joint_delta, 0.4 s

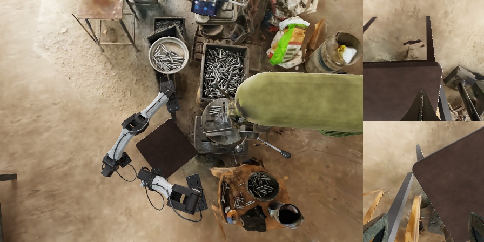R joints 144 98 42 -35 -1 -32, -200 -169 312, -1 -1 -100, 7 100 -1, 80. L joints -141 159 137 -77 0 16, -373 12 282, 12 10 -99, -39 92 4, 0. Camera -40 -110 1666, 5 18 -98, 96 -26 0

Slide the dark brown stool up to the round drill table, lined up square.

R501483510512482511501 L498588527495497509500
